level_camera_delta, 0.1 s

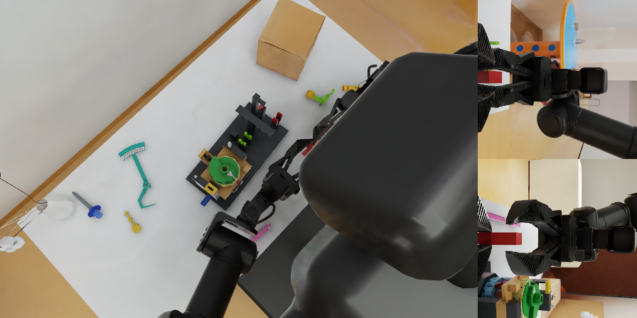R 209 864 215, -70 13 -71, -71 -1 70, 12. L 199 839 204, 70 14 70, 71 -1 -70, 28. Camera 1049, 0 98 20, 100 0 0

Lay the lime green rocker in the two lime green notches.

R500500500500500500488 L501501502499499501472
